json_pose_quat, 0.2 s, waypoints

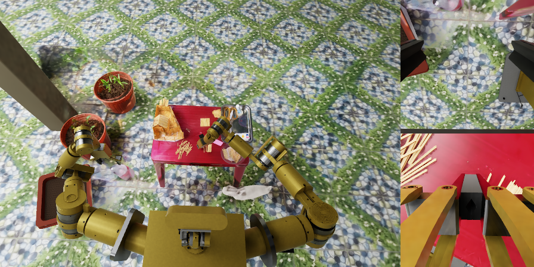R 515 -12 26, 26 14 -96, 46 -89 -1, 0. L 345 495 120, 0 2 -100, 2 -100 -2, 91. Camera -87 -4 1323, 47 0 -88, 3 -100 2
{"right": {"position": [0.515, -0.012, 0.026], "rotation": [0.039, -0.960, -0.235, -0.144], "gripper": 0.000}, "left": {"position": [0.345, 0.495, 0.120], "rotation": [0.010, -1.000, -0.011, 0.001], "gripper": 0.091}}

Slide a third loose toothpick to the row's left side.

{"right": {"position": [0.508, 0.002, 0.027], "rotation": [0.040, -0.959, -0.238, -0.146]}}
